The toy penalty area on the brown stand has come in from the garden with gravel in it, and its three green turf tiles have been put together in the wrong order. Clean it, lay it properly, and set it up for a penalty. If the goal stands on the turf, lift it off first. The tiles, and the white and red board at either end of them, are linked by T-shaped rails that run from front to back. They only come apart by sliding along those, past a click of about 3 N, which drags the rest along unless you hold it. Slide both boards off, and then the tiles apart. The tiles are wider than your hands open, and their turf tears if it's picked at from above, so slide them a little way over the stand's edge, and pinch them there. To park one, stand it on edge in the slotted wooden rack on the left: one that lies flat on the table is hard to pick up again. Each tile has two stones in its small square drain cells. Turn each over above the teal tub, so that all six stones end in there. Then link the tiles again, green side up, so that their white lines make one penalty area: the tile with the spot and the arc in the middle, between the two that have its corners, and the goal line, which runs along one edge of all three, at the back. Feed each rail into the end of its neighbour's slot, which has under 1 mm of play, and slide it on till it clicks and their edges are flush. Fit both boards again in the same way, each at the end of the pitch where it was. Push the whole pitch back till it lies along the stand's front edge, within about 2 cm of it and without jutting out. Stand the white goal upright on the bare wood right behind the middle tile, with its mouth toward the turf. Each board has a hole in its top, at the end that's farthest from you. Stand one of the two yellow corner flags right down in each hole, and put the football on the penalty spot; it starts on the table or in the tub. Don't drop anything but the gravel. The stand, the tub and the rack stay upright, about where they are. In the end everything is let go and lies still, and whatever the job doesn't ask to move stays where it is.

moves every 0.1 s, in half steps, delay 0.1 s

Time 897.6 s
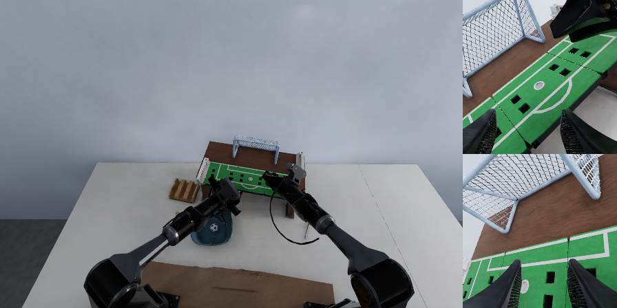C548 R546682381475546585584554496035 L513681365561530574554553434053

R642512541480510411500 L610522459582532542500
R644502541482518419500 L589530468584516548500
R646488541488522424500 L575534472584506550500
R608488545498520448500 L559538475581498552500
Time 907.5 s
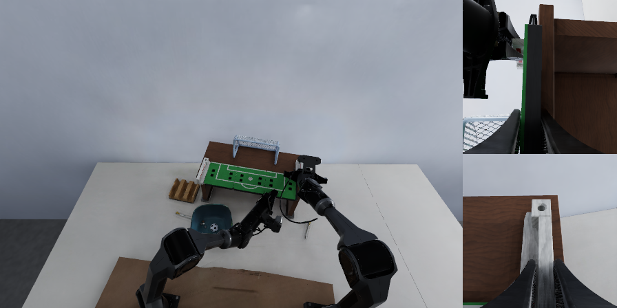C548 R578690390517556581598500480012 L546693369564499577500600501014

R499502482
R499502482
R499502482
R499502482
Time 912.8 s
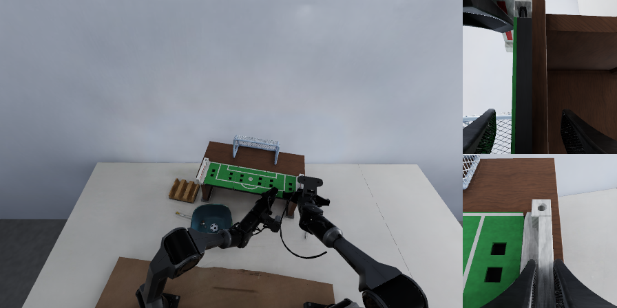C548 R574690368517556581598499480012 L546694370563501578497600501054

L457490436500502494500
L445474439485504481500
L452452452472508463500
L457436478447510446500
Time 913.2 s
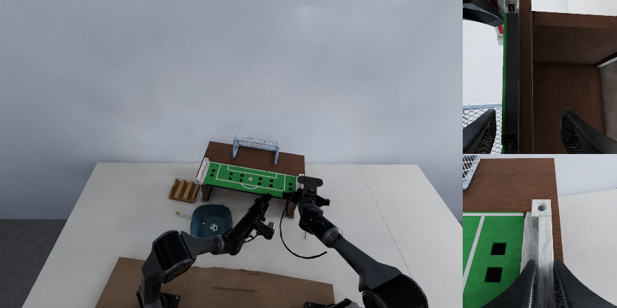C548 R574690368517556581598499480012 L537695362563506577501600492054

L460434492431512439500
L444442503419506440500
L430450503415500444500
L410460510415486448500
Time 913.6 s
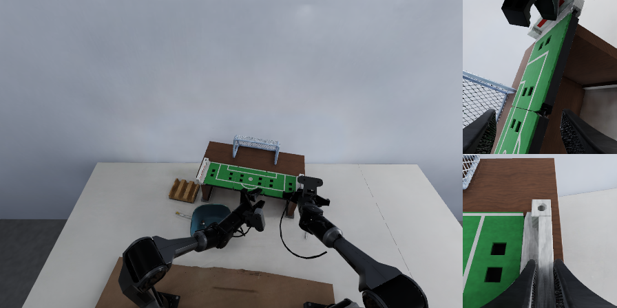C548 R574690368517556581598499480012 L528687363567516572530583453054

L397470517416474452500
L380474536422458456480
L368474552428446459480
L367470556436440461490
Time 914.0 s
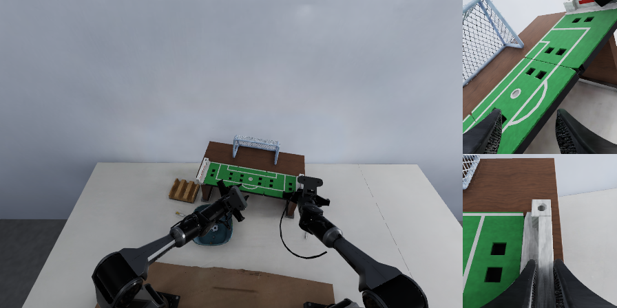C548 R574690368517556581598499480012 L508685367556536574558546433035

L368470554442438463500
L368470544452434462500
L364468541458428464500
L370468536471432469500
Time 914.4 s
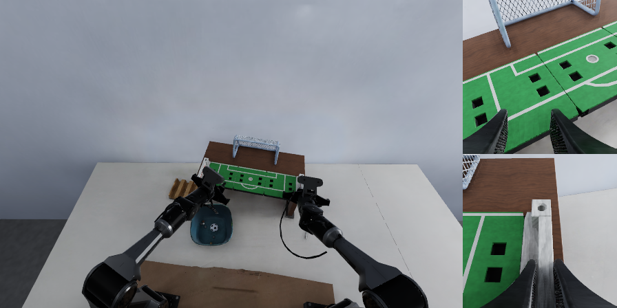C548 R574690368517556581598499480012 L486683375534553578586514452035

L377468534479436475500
L420480538491456482500
L458488544500472490500
L490494535504488494500
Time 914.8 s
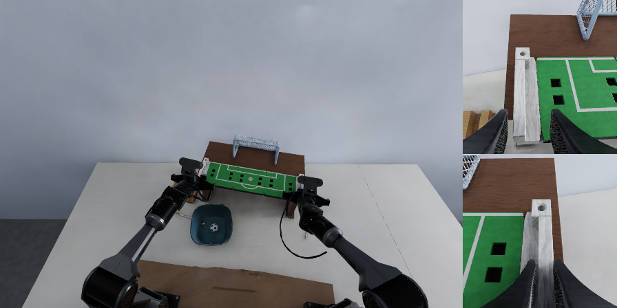C548 R574690368517556581598499480012 L471682381516559579598502478035

L501492522504496496500
L505484512506498496500
L506478510508500496500
L506478508508500496500
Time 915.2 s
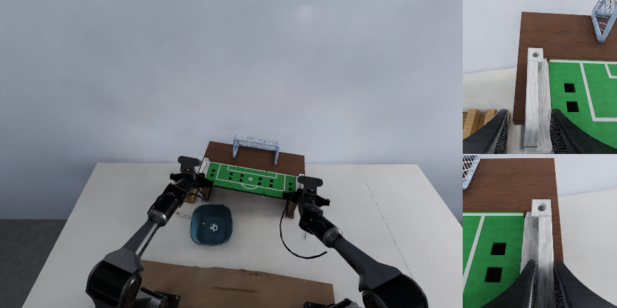C548 R574690368517556581598499480012 L470683382514560579598502481035

L508478508508500498500
L508478508508500498500
L508480508508502496500
L508480508506502496500
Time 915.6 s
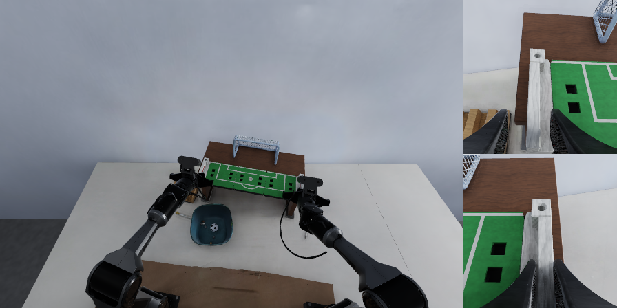C548 R574690368517556581598499481012 L469683383514560579598502481035

L510480508506502498500
L510480508508502496500
L508482508508502496500
L510482506506502498500
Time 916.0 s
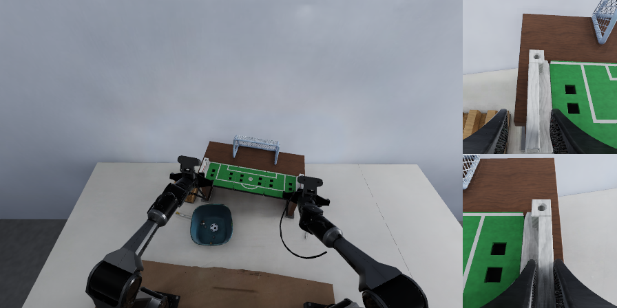C548 R574690368517556581598499481012 L470683383514560579598502481035

L510482506506502498500
L510482506506500496500
L510482506506500496500
L510482506506502496500
L508482506506502498500
L510482506506502498500
L510482506506502498500
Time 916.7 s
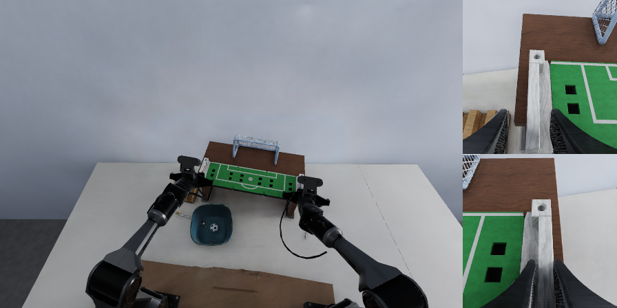C548 R574690368517556581598499481012 L470683383514560579598502481035

L508482506506502498500
L510482506506502498500
L510482506506502498500
L510482506506500496500
L510482506506500496500
L513496517506502496500
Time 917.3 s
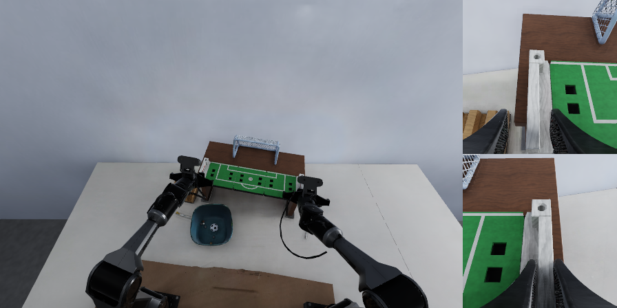C548 R574690368517556581598499481012 L470683383514560579598502481035

L515510527506502498500
L518520535508502498500
L518524539508502496500
L515512527508502496500
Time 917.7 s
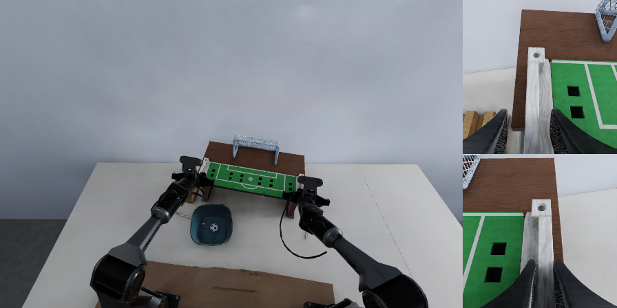C548 R574690368517556581598499481012 L471688386514560579598502481035

L513500517508502496500
L510488510508502496500
L510486508506502496500
L508486506506502498495
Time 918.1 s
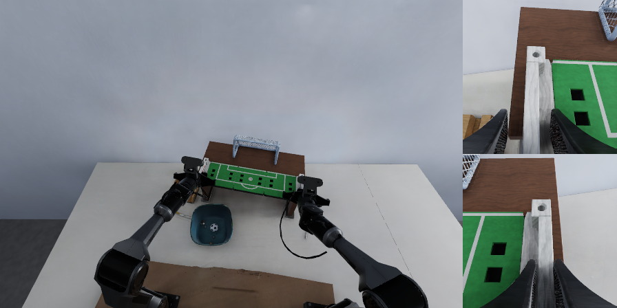C548 R574690368517556581598499481012 L471689388514560579598502481035

L508486506506502498495
L508486506506502498495
L510486506506502496495
L508486506506502496495
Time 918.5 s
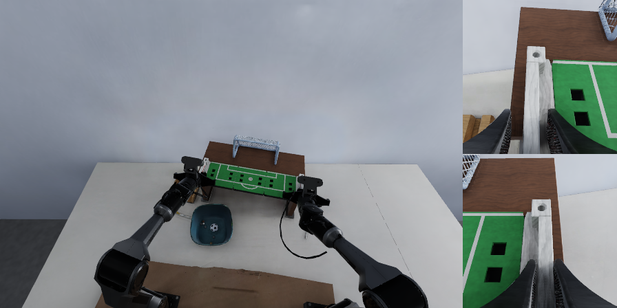C548 R574690368517556581598499481012 L471689388514560579598502481027

L508486506506502498495
L508486506506502498495
L510486506506502496495
L510486506506502496495
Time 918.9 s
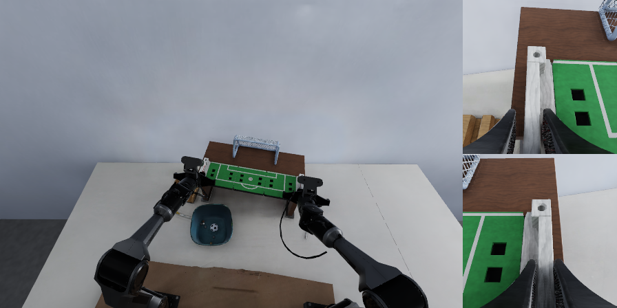C548 R574690368517556581598499481012 L471689388514560579598502481020

L510486506506502496495
L510486506506502498495
L510486506506502498495
L510486506506502496495
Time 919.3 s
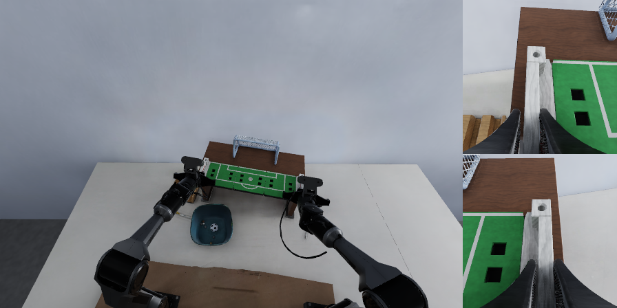C548 R574690368517556581598499481012 L471689388515560579598502481013

L508486506506502496495
L508486506506502498495
L506486506506500498495
L506486506506500498495
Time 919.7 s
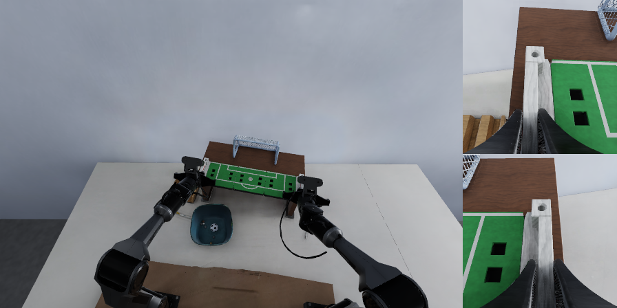C548 R574690368517556581598499481012 L471689388515560579598502480012

L508486506506500496507
L508486506506502496500
R503500514 L509488520506500496500
R505500530 L512488533506500496500
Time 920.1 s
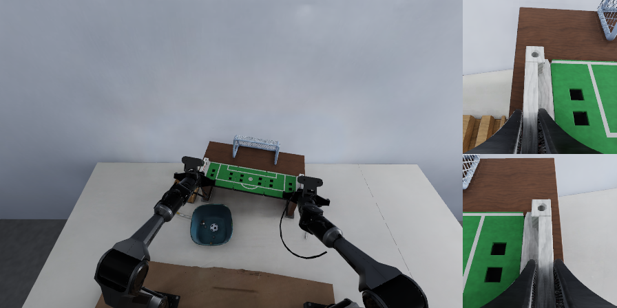C548 R574690368517556581598499480012 L471689388514559579598502480012

R506500540 L512488541506500496500
R508500540 L512488541506502496500
R508500534 L512490535506502498500
R507500524 L509490526506502498500
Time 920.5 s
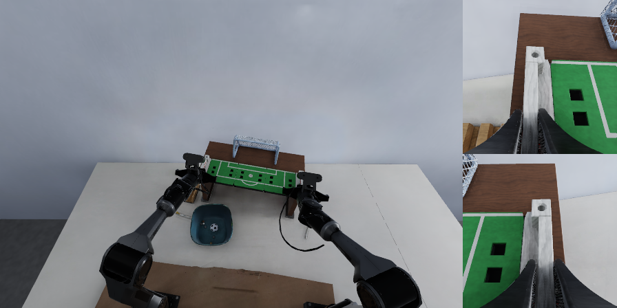C548 R575690373517556581598499480012 L472689393515559579598502480012

R507502520 L509490522
R507502520 L509490522
R507502522 L509490524
R507500524 L509492526
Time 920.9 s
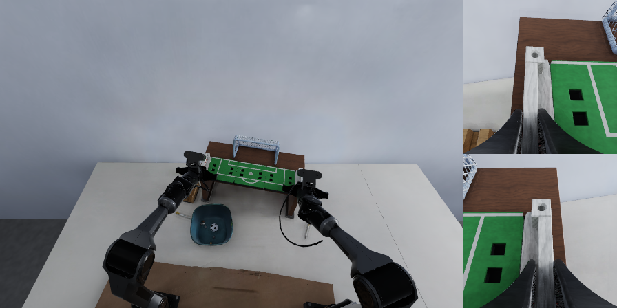C548 R575690376517556581598499481012 L472689395515559580598502480012

R507502524 L511492525
R509502518 L509492520
R507502512 L509492514
R506502506 L508492510
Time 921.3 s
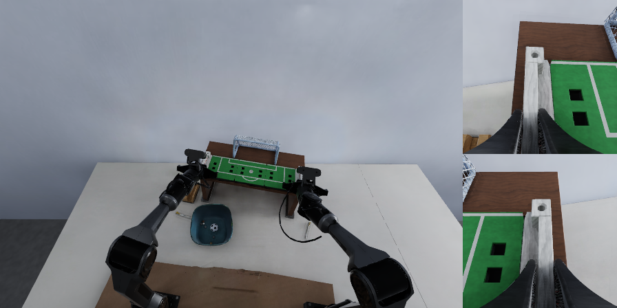C548 R575690378516556581598499481012 L473689397515559580598502480012

R506502506 L508492508
R506502506 L508492508
R506502506 L508492508
R506502506 L508492508
R506502506 L508492508
R504502504 L508492508
R504502502 L506492506
L506492504
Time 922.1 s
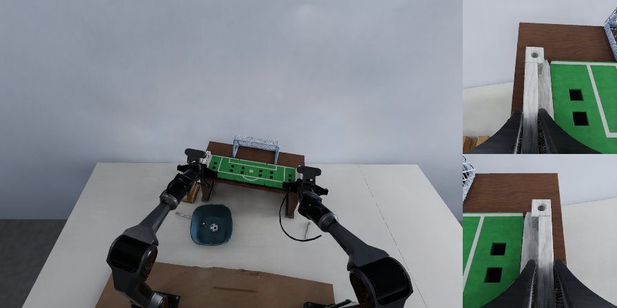C548 R575690379516556581598499481012 L473689398515558580598502480012

L506494504
L506492502
L506492502
L506494504
L504492504
L506492502
L506492502
L504494502
L504494502
L506492502
L504492502
L504494502
L506494502
L504494502
L504492502
R500500500500498500523 L504494502502500498523
R500500500500498500523 L504492502502500498523
R498498500500498500513 L504492502502500498513
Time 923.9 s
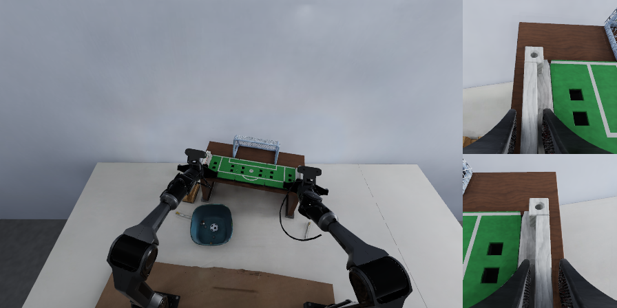C548 R577691379517556581598499480033 L473690398515559580598502480033

R492494498 L504488502
R492492498 L504488502
R490490498 L504488500
R490490498 L504486500
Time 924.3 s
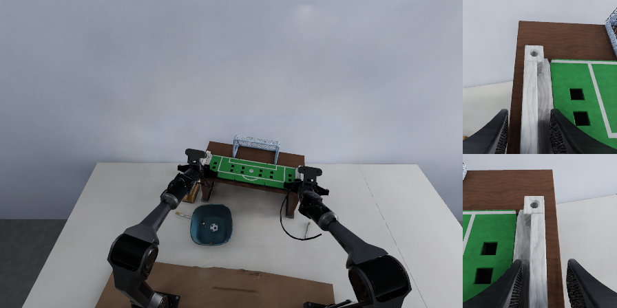C548 R577692379518557581598499480034 L473690399515559580598502480034

R487468479 L501464480
R484446459 L496442460
R483436437 L485436439500496494500
R486438421498498498500 L476440427496492492500
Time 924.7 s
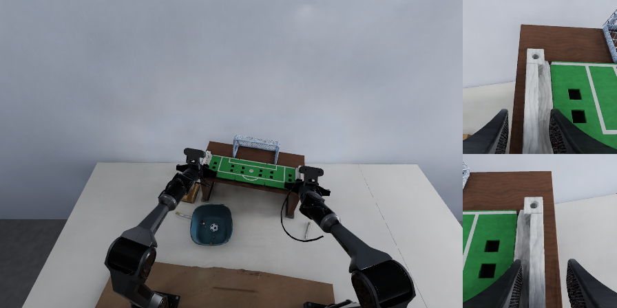C548 R577687375517557581598500480034 L472684395515558580598501482034

R503474396488498499500 L455484406483480483500
R516508373480498499500 L439522391471468475500
R526546381468502500500 L433558399460456466500
R531566398460508500500 L432574417454448462500
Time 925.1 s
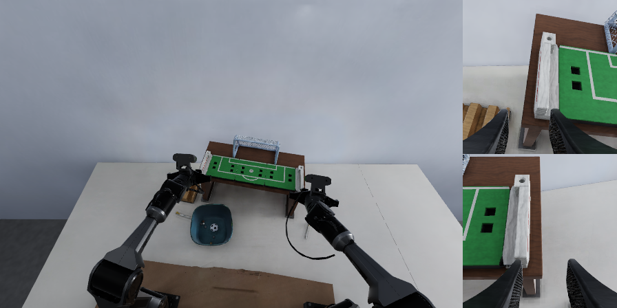C548 R580687357519564574597496478034 L464684380510566574599489496034

R535586432446512501490 L439586443450442462490
R542598454436518505490 L446594461446440463490
R539618476425522514495 L453602476444436463495
R532630490419522522500 L459608486440432465500
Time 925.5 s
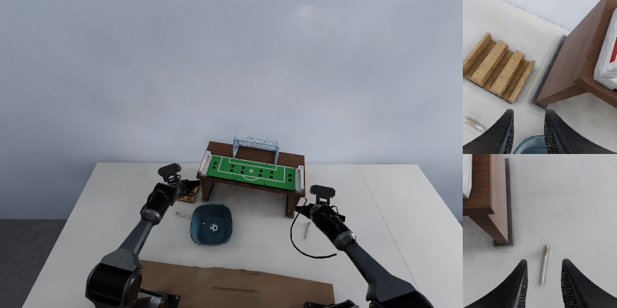C548 R587703348525586544594489469025 L455699373503584554591475534025

R522636497422520536500 L463606490440428467500
R514638497424520548500 L465604488440426469500
R502620504444514547500 L469602479441424471500
R494604510462508540500 L473598475441424471500
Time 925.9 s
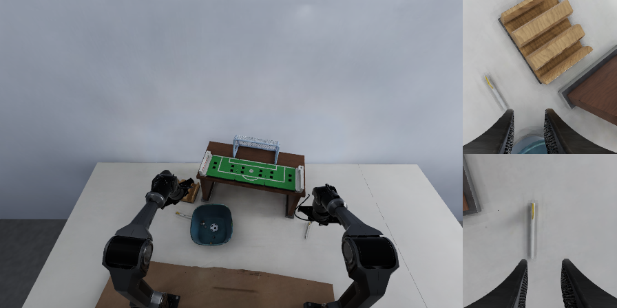C548 R592726347508600500591493459025 L449717373502597524564480574025

R489582519481502525500 L481592473447434477500
R489570527495500514500 L487586475453442480500
R489538523502498506500 L497578478469462487500
R491514522506496502500 L503574484484478493500
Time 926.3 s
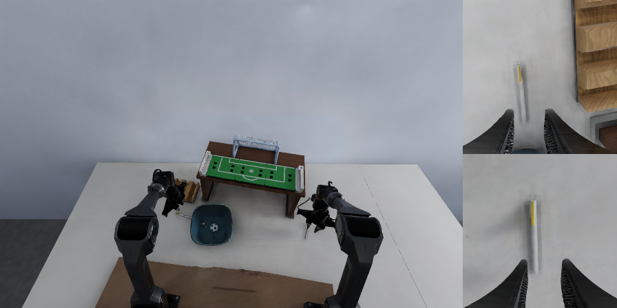C548 R592740348498599488590497457025 L446733371508600500534497594025

R493494518506496502500 L506546490494492498500
R491490514506496502500 L504522494
R490490510506496502500 L504504496
R490490508 L504498496
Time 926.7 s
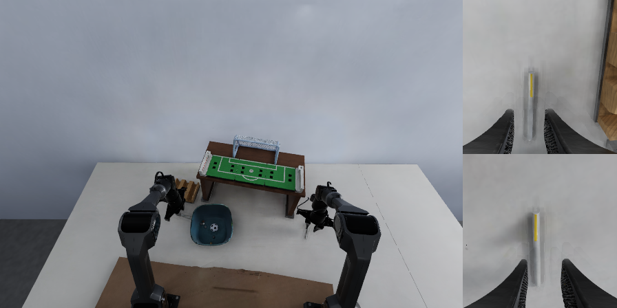C548 R592741349498599490591497458025 L446738370509600497532500595025

R490490508 L504498494
R490490508 L504498494
R490490508 L504498494
R490492506 L504498494
R492490506 L504498494
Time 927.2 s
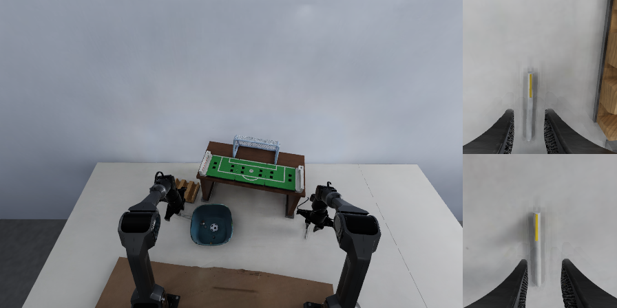C548 R592741349498599490591498458025 L446738370509600497531500595025

R492490506 L502498494
R492490506 L500498496
R492490506
R492492506 L500496500
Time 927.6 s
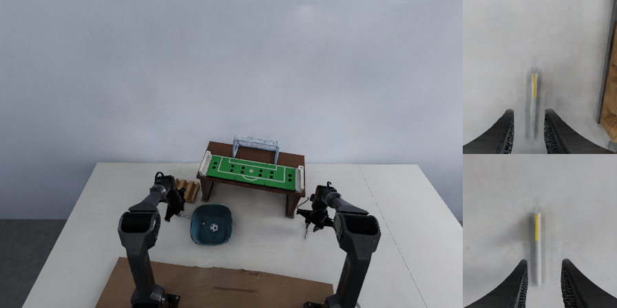C548 R592740349498599490591498458025 L446739369509600496531501595025

R492492506 L500496500
R494494504 L500496500
R494496502 L500494500
R494496502 L500496500
R494496502 L500496500
R494496502 L500494500
R494496502 L502494500
R496498502 L502496500
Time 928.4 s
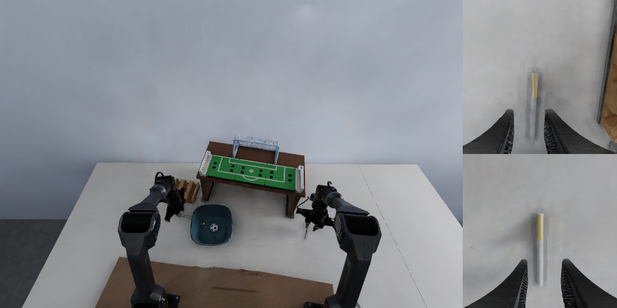C548 R592740350497600491591499459025 L446739369509600496531501595025

L500496500
L500494502
L500494502
L500494500
R500516504 L504512504
R500532508500502500500 L506528506
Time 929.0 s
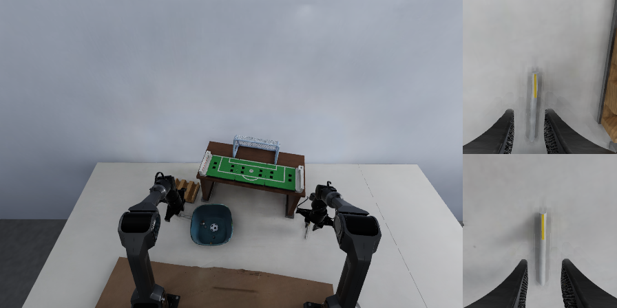C548 R592740350497600492591499459025 L446739369509600497531500595025

R500542506 L508538506
R498546502 L510542502
R498544500 L510538500
R498542496 L508534500
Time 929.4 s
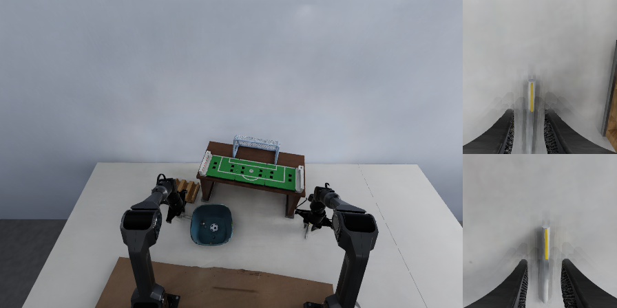C548 R591745352497600493591499459025 L447745370509600497530500595025

R500530494 L508524500
R500520494 L506512500
R500516494496502500476 L506510500498502498476
R500516494496502500476 L506510498498502498476
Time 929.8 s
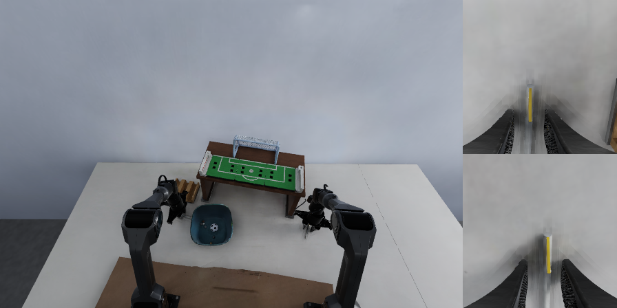C548 R591747352497600493591499459012 L447747371509600499530499595011

R500516494496502500489 L506510494496502498490
R500516494 L504510492
R500516494 L504510492
R500516494 L504510492
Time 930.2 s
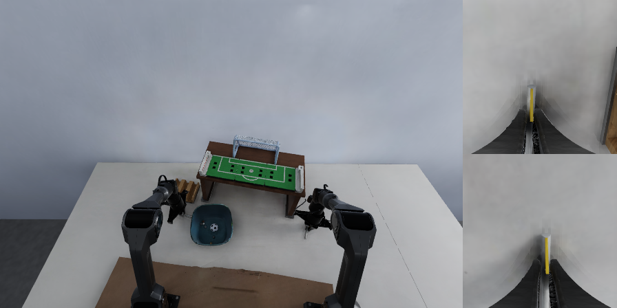C548 R591747352497600493591499459005 L447746371509600499530499595005

R500516494 L504510492
R500514494 L504510492
R500516494 L504510492
R500516494 L504510492
R500500492 L504494492
R500486492 L502480490
R500472490 L501468488
R500460492 L500454490
R500464494 L500456500
R502476498 L500466506
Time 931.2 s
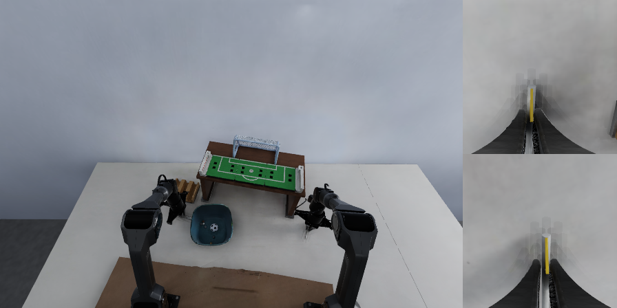C548 R591744351497600492591499459005 L447744369510599495531502595005

R502486500 L498478508
R502488500 L498482508
R502488502 L498482508
R502490502 L498482508
R502490502 L498482506
